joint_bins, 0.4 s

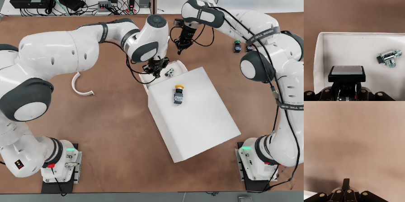R joints 27 49 -4 -71 27 105 -4, 584 -145 92, -37 27 -89, 24 -90 -37, 0. L joints -52 21 -3 -102 1 123 -77, 383 5 197, 0 -1 -100, 38 -92 1, 30. Camera -95 27 1024, 36 0 -93, -1 -100 -1

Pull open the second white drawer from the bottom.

128 129 129 128 128 128 127 0 128 128 128 128 128 128 128 0
